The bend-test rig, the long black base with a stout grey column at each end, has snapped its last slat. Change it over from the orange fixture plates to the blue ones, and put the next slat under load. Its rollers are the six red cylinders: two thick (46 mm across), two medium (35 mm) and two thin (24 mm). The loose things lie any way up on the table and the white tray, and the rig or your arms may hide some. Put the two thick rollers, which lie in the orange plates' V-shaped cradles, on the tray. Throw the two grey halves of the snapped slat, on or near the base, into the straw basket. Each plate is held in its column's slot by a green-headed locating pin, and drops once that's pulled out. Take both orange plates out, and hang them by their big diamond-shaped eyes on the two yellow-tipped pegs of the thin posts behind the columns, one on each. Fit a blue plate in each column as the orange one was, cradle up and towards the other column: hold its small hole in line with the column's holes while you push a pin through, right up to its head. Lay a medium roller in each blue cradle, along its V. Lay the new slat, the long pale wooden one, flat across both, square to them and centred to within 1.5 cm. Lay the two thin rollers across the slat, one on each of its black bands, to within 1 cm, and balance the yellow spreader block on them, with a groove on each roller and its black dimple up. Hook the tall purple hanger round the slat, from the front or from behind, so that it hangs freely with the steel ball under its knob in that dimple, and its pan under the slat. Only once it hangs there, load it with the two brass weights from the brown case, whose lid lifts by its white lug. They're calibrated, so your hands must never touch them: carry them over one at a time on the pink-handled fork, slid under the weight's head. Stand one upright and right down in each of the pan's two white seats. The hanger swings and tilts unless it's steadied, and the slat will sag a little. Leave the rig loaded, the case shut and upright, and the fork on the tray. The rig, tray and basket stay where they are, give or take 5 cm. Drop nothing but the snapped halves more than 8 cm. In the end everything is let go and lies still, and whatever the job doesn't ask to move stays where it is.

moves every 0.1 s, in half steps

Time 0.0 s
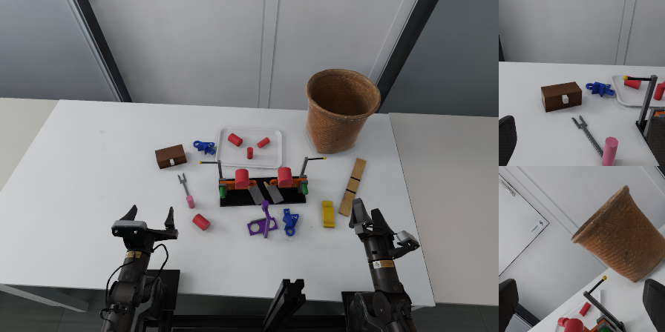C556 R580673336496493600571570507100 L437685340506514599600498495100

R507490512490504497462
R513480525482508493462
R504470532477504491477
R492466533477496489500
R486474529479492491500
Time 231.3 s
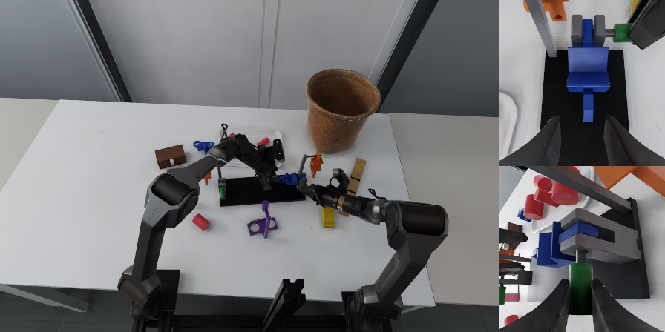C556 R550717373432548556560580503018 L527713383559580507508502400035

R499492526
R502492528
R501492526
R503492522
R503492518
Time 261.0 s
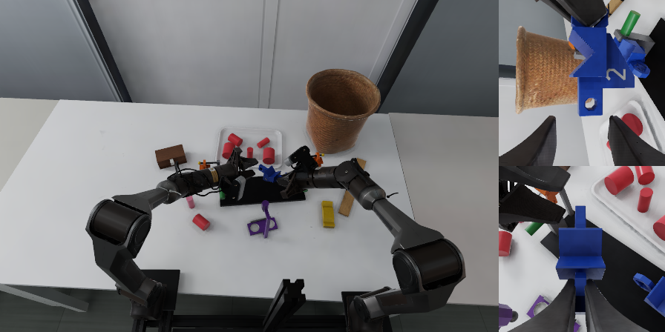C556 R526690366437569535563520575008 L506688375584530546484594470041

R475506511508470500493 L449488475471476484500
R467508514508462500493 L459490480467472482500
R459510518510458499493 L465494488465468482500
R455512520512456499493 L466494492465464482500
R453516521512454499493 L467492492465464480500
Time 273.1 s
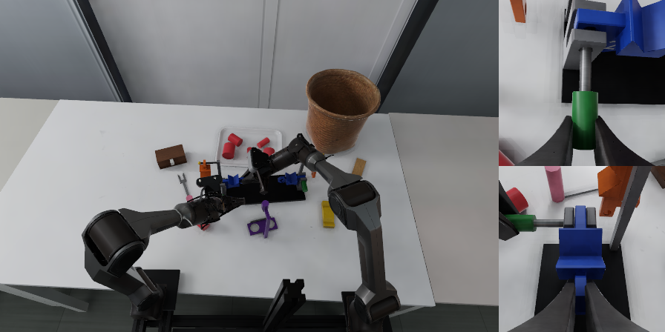C556 R497715380426567492491502600008 L481720361510585551598483509017

R498516500
R498510500
R500504500
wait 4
L498500506
L499498512
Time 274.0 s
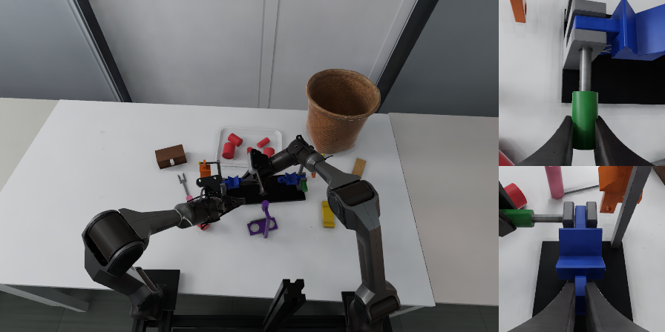C556 R497717380426567492491502600008 L481720361510585551598483509017

L499498516
L501498520
L501496524
L501498526
L501498526
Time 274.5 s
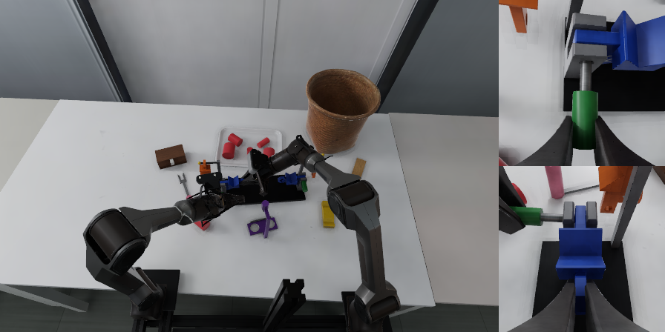C556 R497717380426567492491502600008 L481719363510585551598484508017

L501498526
L501500526
L501500526502500498500
L502498528
L502498528
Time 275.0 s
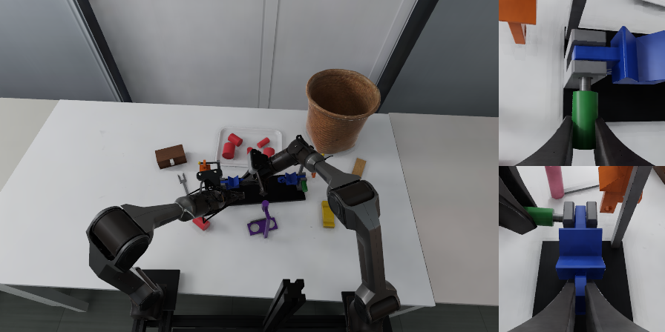C556 R497717380426567492491502600008 L481719366510585551599485507017

L501498526
L499496522
L501496518
L501496516
L501496516
L501496516
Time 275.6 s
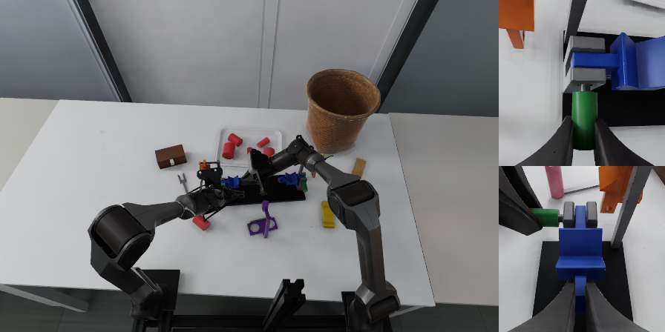C556 R497717380426567492491502600008 L481720367510585551599485507017

L501496516
L501496512
L501496510
L501496510
L501498510
L501496510
L501496510
L501496510
L501496510
L501498510
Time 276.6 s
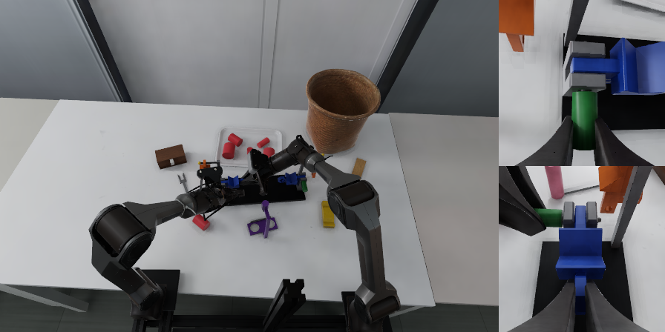C556 R497717380426567492491502600008 L481720368510585551598484508017

L500498508
L500498506
L500498504
L500498504
L500498504
L500498504
L500498504
L500498504
L500498504
L500498504
L500498504
L500498504
L500500500
L500502496
L500502496
L500502496
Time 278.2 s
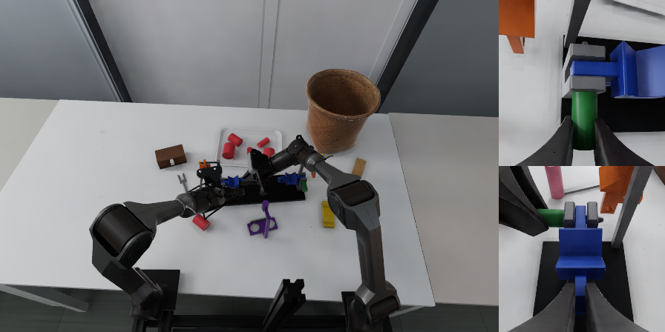C556 R497717380426566492491502600008 L481720369510585552598483508017

R500502500500500500518 L500502496500500502515
R500500500500500500518 L500502494498500502515
R500500500500500500513 L502502492498502500508
L501506490
L501506488
